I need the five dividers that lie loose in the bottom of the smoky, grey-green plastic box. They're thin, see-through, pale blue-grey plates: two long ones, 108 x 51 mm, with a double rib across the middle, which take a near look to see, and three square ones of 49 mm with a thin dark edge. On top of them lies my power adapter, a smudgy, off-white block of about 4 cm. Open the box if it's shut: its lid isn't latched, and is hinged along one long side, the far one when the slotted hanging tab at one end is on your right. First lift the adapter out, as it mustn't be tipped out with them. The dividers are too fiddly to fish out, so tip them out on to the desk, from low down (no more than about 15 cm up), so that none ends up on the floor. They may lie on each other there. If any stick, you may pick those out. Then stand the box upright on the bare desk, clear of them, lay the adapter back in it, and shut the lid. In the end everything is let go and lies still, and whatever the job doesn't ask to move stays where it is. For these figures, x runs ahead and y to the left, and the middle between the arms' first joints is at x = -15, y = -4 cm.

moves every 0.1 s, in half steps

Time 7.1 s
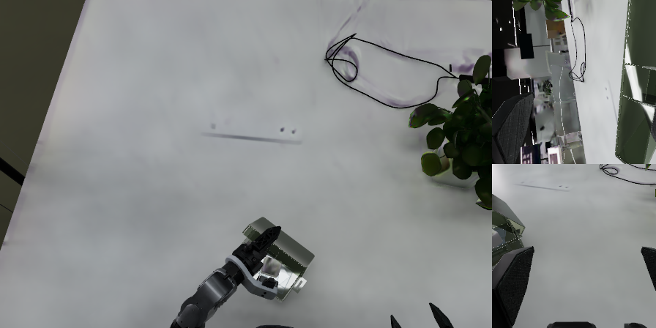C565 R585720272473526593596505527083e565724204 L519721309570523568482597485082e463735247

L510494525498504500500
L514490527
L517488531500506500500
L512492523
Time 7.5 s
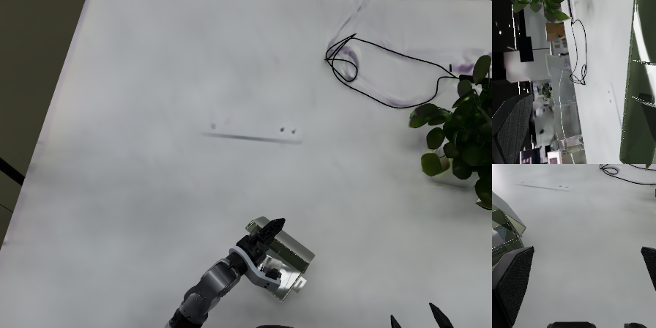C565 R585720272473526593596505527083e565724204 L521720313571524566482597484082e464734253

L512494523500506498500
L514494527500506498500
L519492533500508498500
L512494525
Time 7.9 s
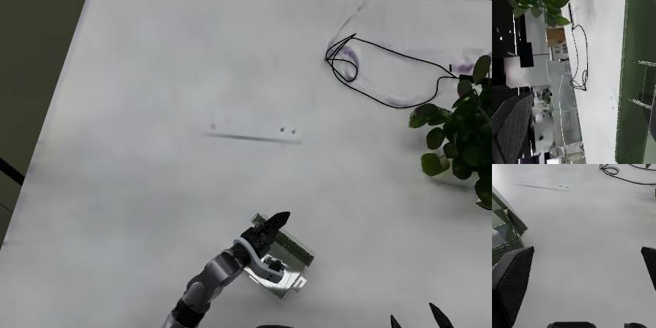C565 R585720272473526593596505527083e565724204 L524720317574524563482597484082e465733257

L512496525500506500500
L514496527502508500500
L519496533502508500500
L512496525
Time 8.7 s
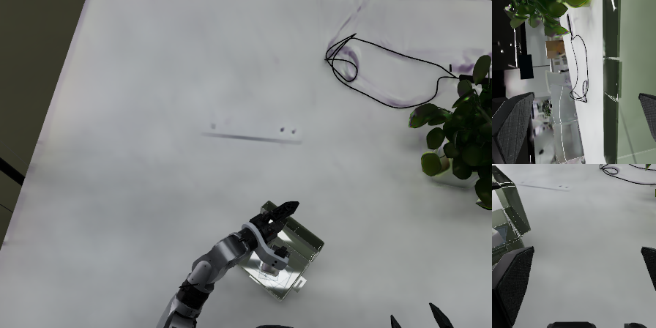C565 R585720272473526593596505527083e565724204 L529722323579525557480597486082e466729264

L506492520
L501488512
L494482502
L492480499
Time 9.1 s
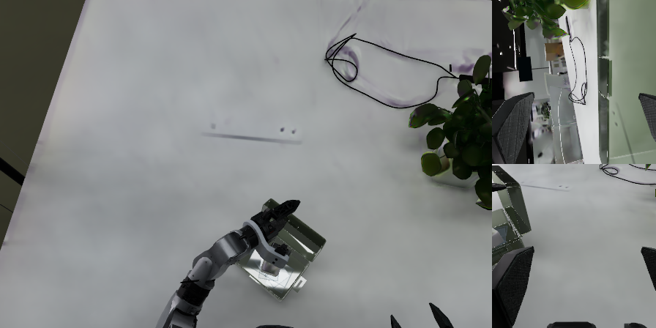C565 R585720272473526593596505527083e565724204 L529723323579525555480597485082e466729265

L488478495
L486478495
L486478497
L488480499
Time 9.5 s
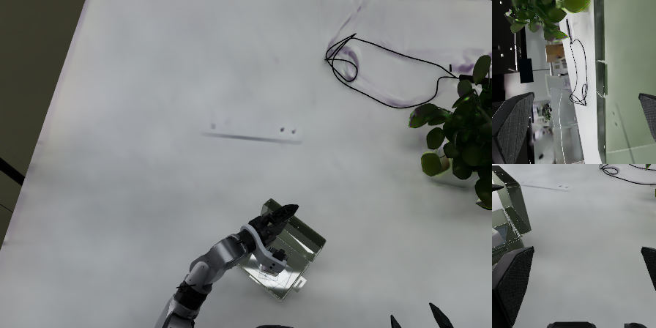C565 R585720272473526593596505527083e565724204 L528723321580525555480597486082e465729263

L488480501
L488482501
L488482501
L488482501
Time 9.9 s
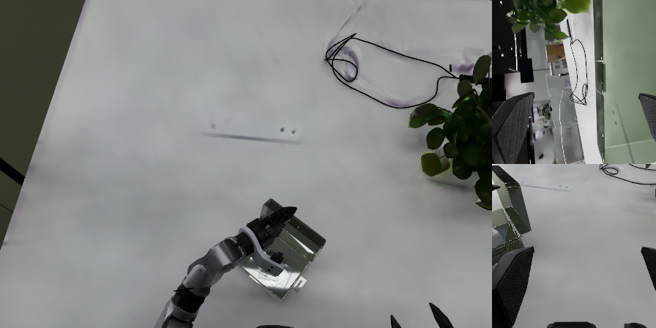C565 R585720272473526593596505527083e565724204 L527722319580525555480597486082e464730262

L488482503
L490482503
L490484503
L490484503
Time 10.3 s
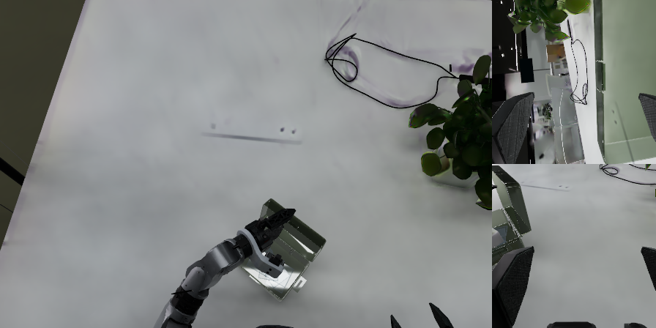C565 R585720272473526593596505527083e565724204 L526721318580525555480597486082e464730261

L488484503
L488484503
L488486501
L490486501
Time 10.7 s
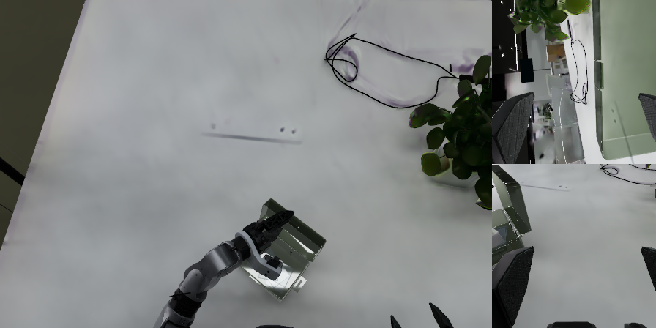C565 R585720272473526593596505527083e565724204 L525721317580524555480597486082e463731260

L490486505
L493484507
L493486509
L495486508
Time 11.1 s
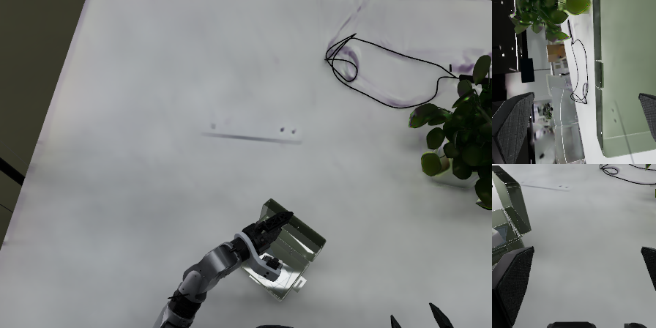C565 R585720272473526593596505527083e565724204 L525721317580524555480597486082e463731260

L495488508
L495488510
L497490508
L497492506
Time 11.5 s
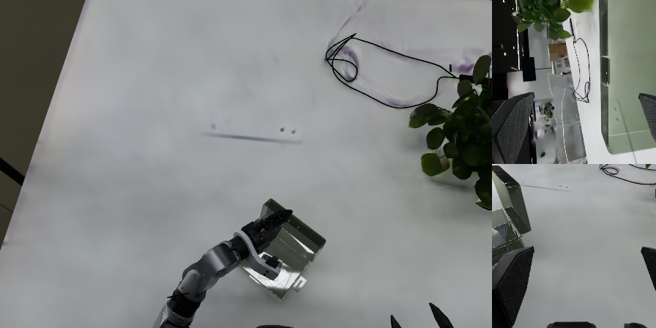C565 R585720272473526593596505527083e565724204 L525719317580523556481597487082e463730260

L498498504
hold
hold
hold
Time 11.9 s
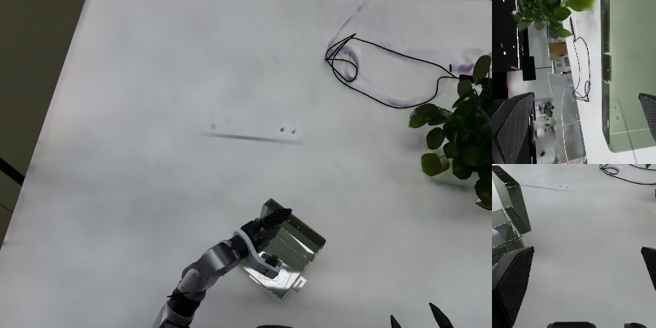C565 R585720272473526593596505527083e565724204 L524719318579523556481597486082e463730261

hold
L499508492499508516483
L497516484500514530483
L496524478501520540490
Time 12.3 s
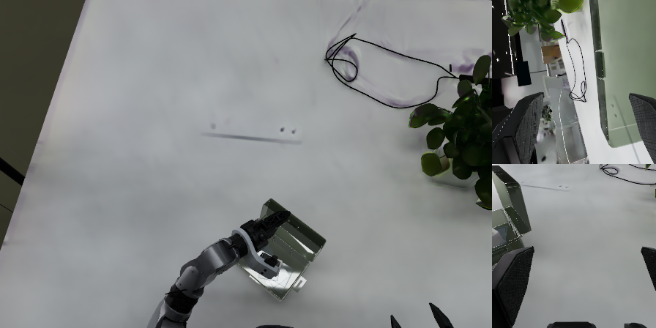C565 R585720272473526593596505527083e565724204 L523720317579532553470595488066e461728263

L498528474499522540500
L500528474499524540500
L498530474497522540500
L496530474497522542500
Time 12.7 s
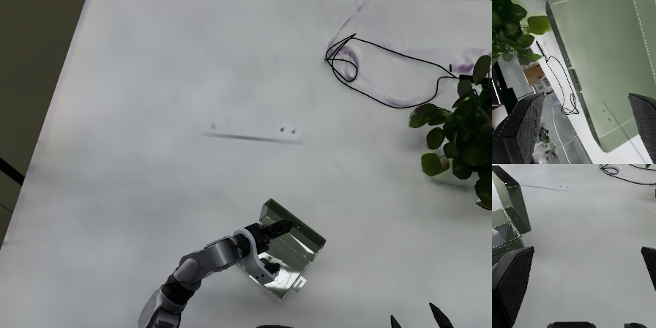C565 R585720272473526593596505527083e565724204 L523724313575550543447584494066e459723268

L494528476497520542500
L494528476497520542500
L492530477497520542500
L490530479497520542500
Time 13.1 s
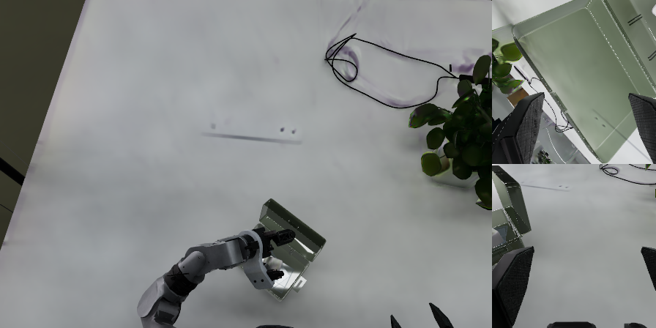C565 R585720272473526593596505527083e565724204 L522728309564568534427568502066e459718273

L490530479497520542500
L490530479497520542500
L490528481499520540500e500456526
L493520487498514526500e494460521
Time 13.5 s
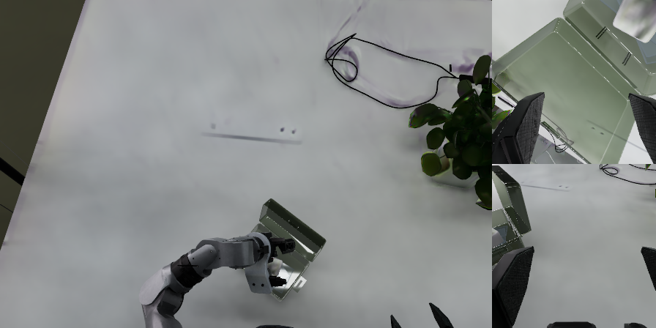C565 R585720272473526593596505527083e565724204 L521732306550582528413549512066e461713278

L493520487496512524500
L497520484496510524500
L495516488498510526500
L495516488500512524500e507464517
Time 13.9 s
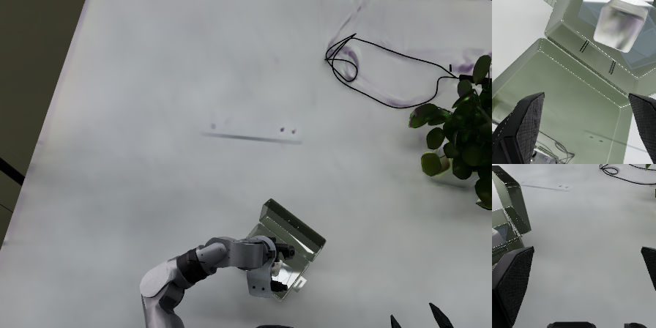C565 R585720272473526593596505527083e565724204 L520735304539589524408535518066e462708280

L495514490500510522500e503458518
L493514491498508522500
L497516488495508518500
L496510494497506516500
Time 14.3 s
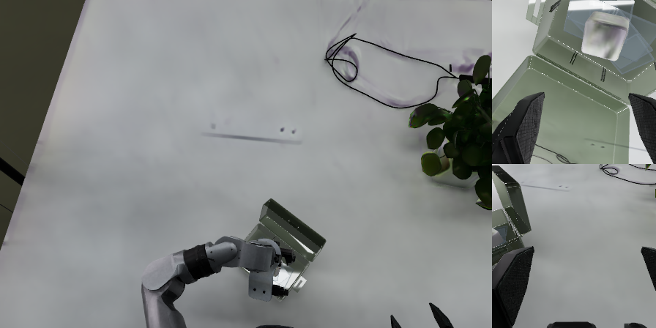C565 R585720272473526593596505527083e565724204 L519737302530593522406525523066e463703283

L498508496499506514500e509470509
L498506496501506514500e507464511
L496508496499504512500
L498510494497504512500
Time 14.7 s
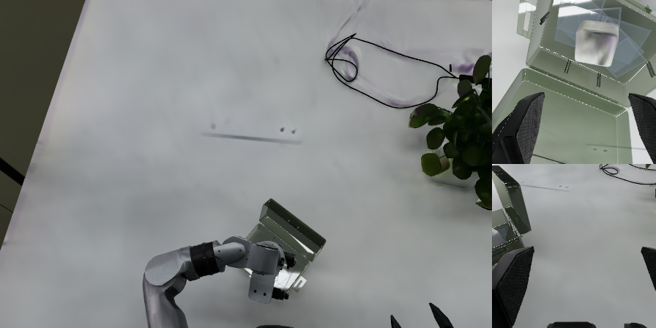C565 R585720272473526593596505527083e565724204 L519738300521596521405515528066e465697284

L500506498499504510500
L500504498501504512500e513470507
L498502498501504512500e513464507
L498504498499504512500
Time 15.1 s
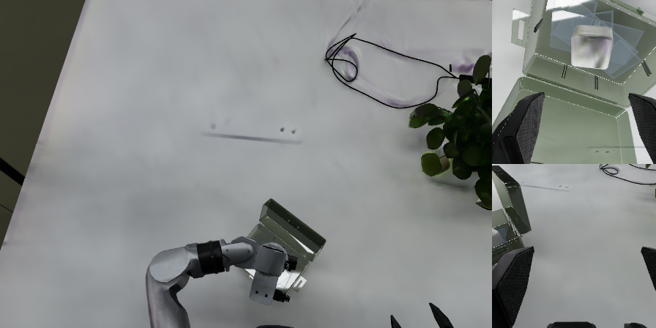C565 R585720272473526593596505527083e565724204 L518739300514597521406507532066e467694286

L498510494497504512500
L500506496499504510500
L498502500501504510500e516472505
L500500502501504508500e514466503
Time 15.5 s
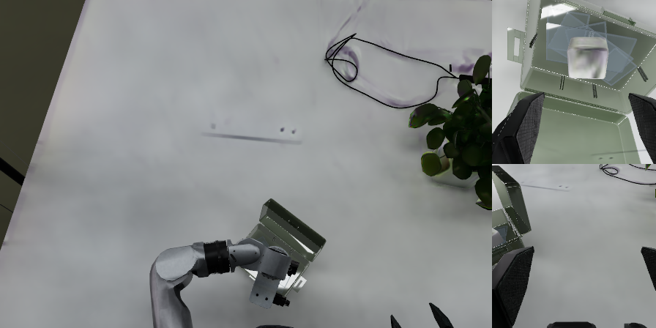C565 R585720272473526593596505527083e565724204 L518740298509598519407501536066e470692286

hold
L500504502
L504498504
L504496506
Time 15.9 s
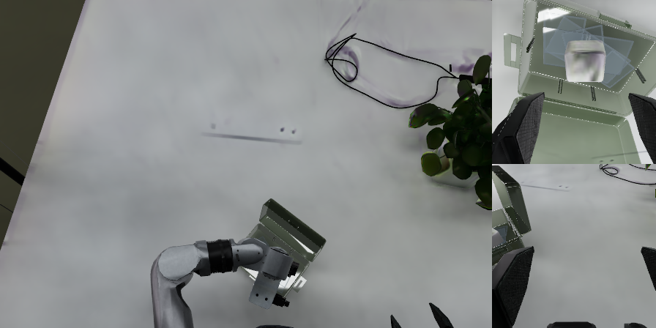C565 R585720272473526593596505527083e565724204 L518741298506598519407499537066e471689286

L504496506
L504496504
L502496502
hold
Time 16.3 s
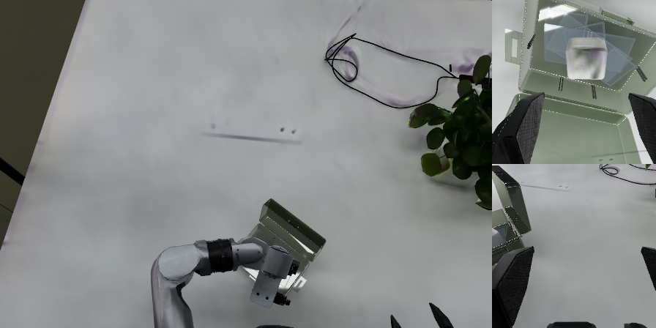C565 R585720272473526593596505527083e565724204 L518741298507598519407500536066e471689286

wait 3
L498512502500498500500
L498524502
L496534504502496502500
L494540504
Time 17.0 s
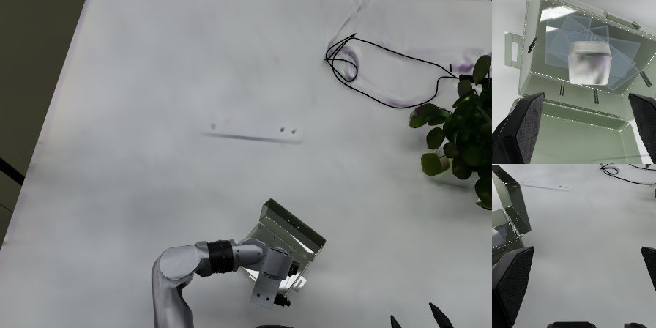C565 R585720272473526593596505527083e565724204 L518743298508598518406501535066e471690286

L494540504
L494534504500496502500e502506500
L494534504e504504500
L494536504
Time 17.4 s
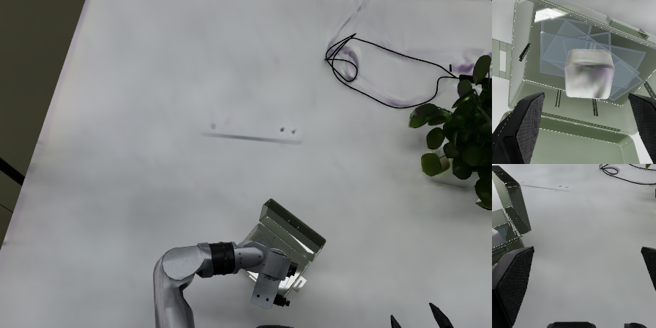C565 R585720272473526593596505527083e565724204 L518749298507598518406501534066e471692286

L496540504
L496534504
L497534506
L497536506
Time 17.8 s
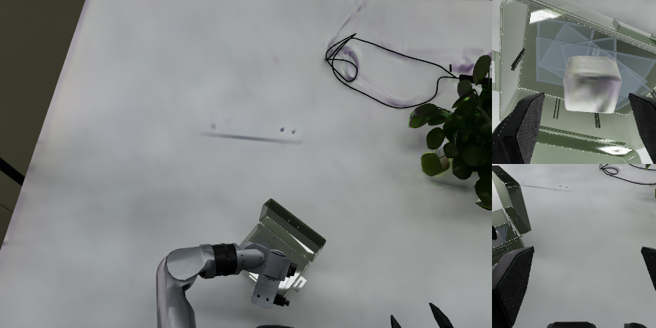C565 R585720272473526593596505527083e565724204 L519754299507598518406501533066e472694286

L496540504
L494528502
L494516502
L494508500
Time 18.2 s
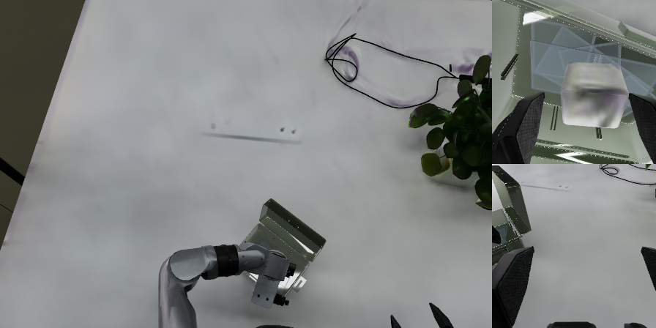C565 R585720272473526593596505527083e565724204 L519757300507598519406501533066e473696286

L494508498
L496508498500502502461
L496508498500502502461
L496506498500500502474
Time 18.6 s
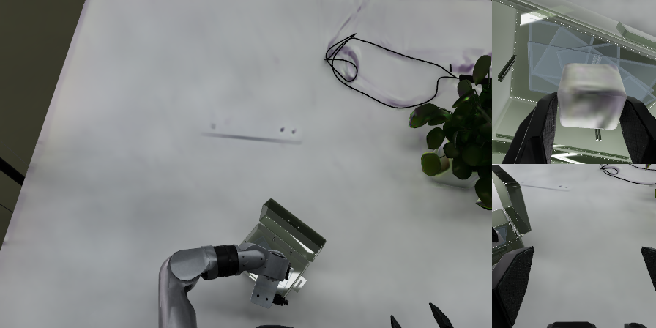C565 R585720272473526593596505527083e565724204 L518757300507598519406500533043e473696286

L498504498500500502484
L498504498500500502484
L498504498500500500484
L498476498
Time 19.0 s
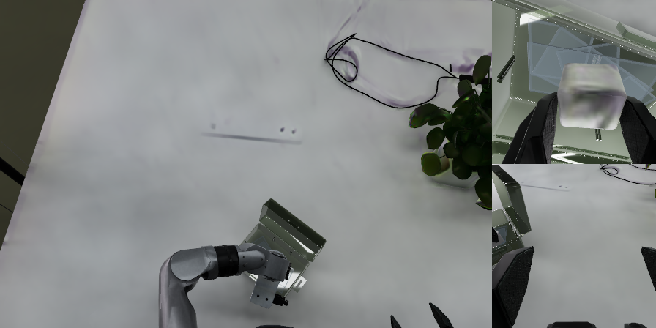C565 R585720272473526593596505527083e565724204 L518757300507598519406500533043e473696286

L498450498
L500428500
L508418495
L506444496
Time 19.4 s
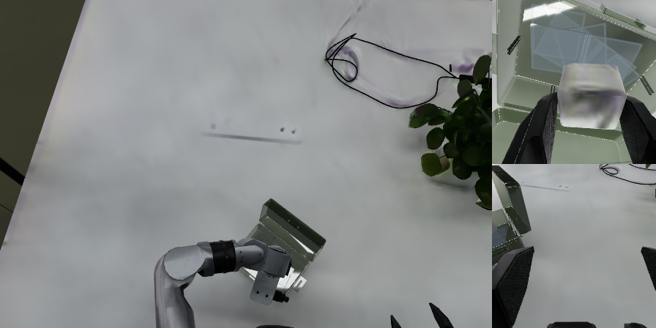C565 R585720272473526593596505527083e565724204 L517749301506598520406499533043e472691286

L506470496
L504488498
L504490500
L504490500
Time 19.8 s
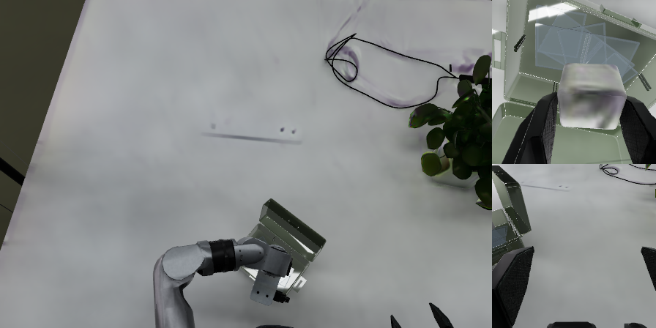C565 R585720272473526593596505527083e565724204 L518746300506598519406499533043e472690286

L504490500
L502492500
L502494502
hold
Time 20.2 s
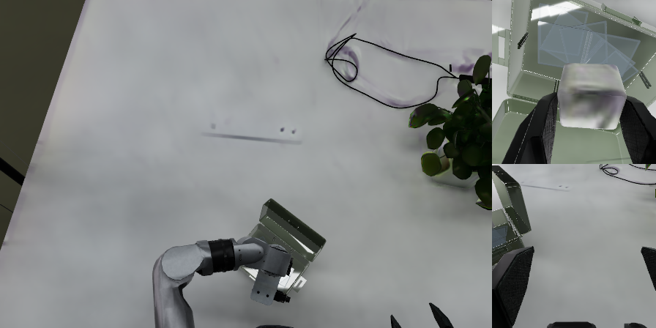C565 R585720272473526593596505527083e565724204 L518745300507598519406500533043e471690286

hold
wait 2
L464476481500512500490
L431450462500526500490
L405432446500536500490
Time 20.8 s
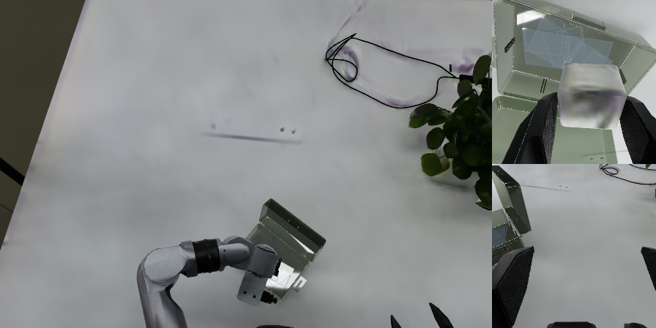C565 R585720272473526593596505527083e565724204 L509739298508598520408499538043e463686284

L410430433498542500490
L408432431496542500490
L408434431496544502490
L408436431494544502490
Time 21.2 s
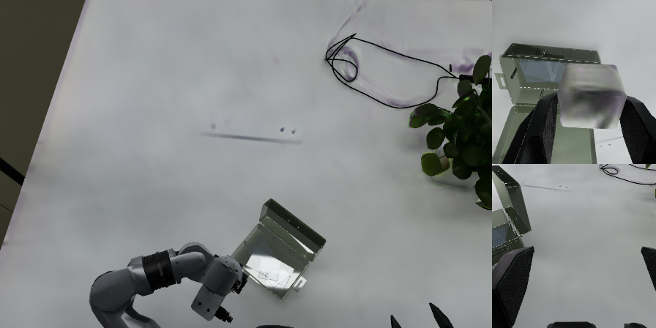C565 R585720272473526593596505527083e565724204 L492726289512597520418498558043e447677273

L406436431494544502490
L440462451494530500490
L473488470492518501490
L499506486492506501490
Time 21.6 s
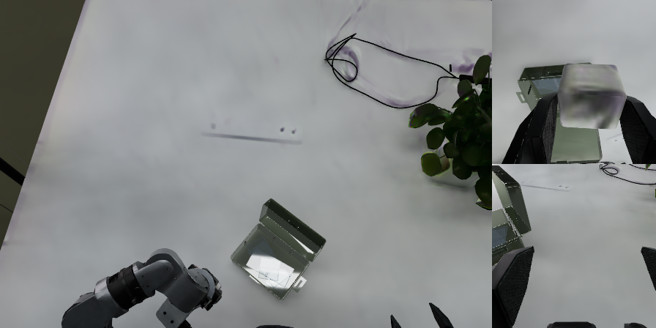C565 R585720272473526593596505527083e565724204 L483719282514597518429497570043e440674264

L499506492492500501490
L498506496494498500490
L498506496494498500490
L498506496
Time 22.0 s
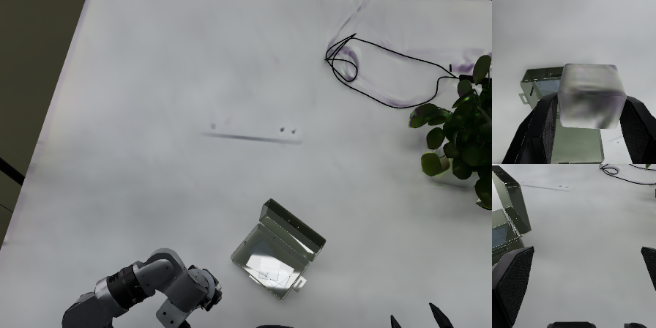C565 R585720272473526593596505527083e565724204 L483719282514598516429498570043e440674264

L498506498
L500504498
hold
hold
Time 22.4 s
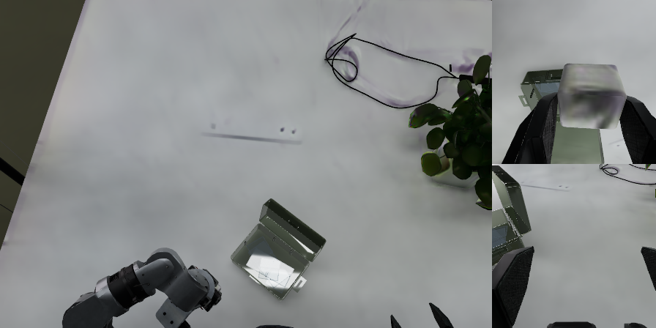C565 R585720272473526593596505527083e565724204 L483719282514598515428499570043e440675264

hold
R477510518498494498460
R455518536496488496460
R438526547494484495467
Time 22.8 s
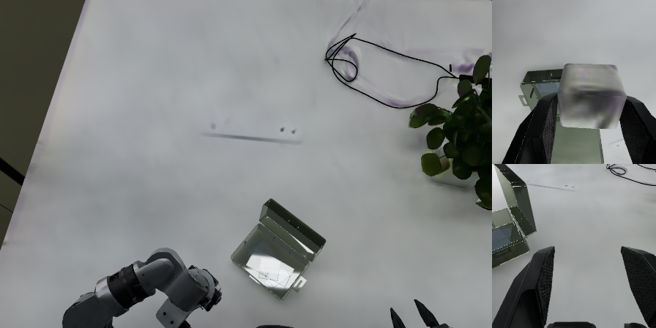C565 R582721275470526592595505530050e565725205 L483719282514598515428499570043e440675264

R434528550494482495486
R432530548494482495495
R432530548494482495500
R427532542493480493500
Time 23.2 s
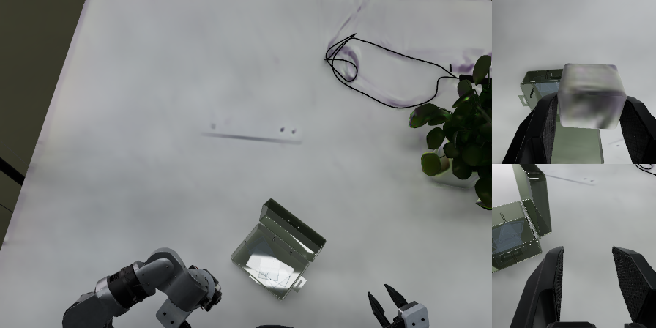C565 R571726283461531587592504539037e565727209 L483719282514598515428499570043e440675264

R425532538491478493500
R425532534491478493500
R420530529493478493500
R417532521493478493500
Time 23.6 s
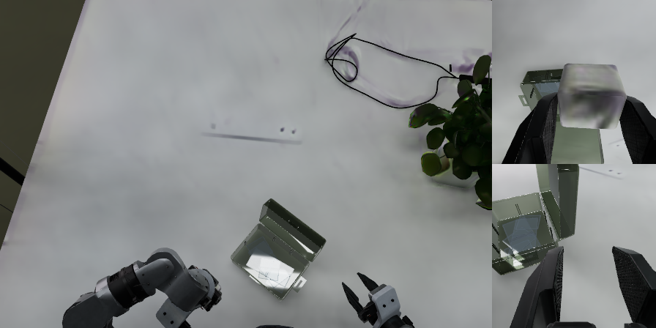C565 R557732290452537579586503551037e566729214 L483719282514598515428499570043e440675264

R417530517493478493500
R415530511493478493500
R414530503493478493500e507500513
R413530497495478492500e507500513
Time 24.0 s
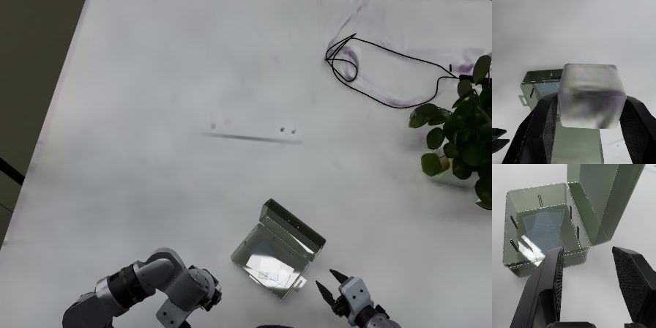C565 R544738291444543571579502561037e566730217 L483719282514598515428499570043e440675264

R413528489495476492500
R412526483496476494500
R420524480496478494500
R443514487498486496500
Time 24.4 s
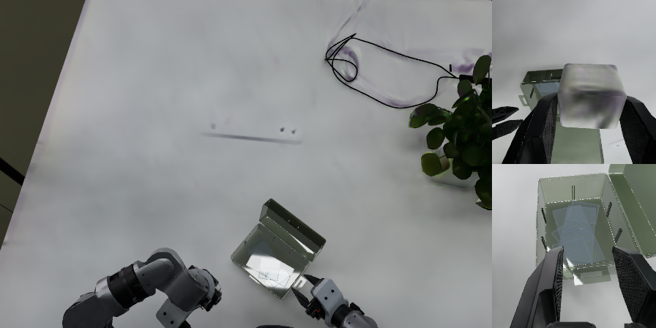C565 R532742289438547563572502569037e567730218 L483719282514598515428499570043e440675264

R453510488500488496500
R457508487500488496500
R457506487502488498500
R461504489502490498500
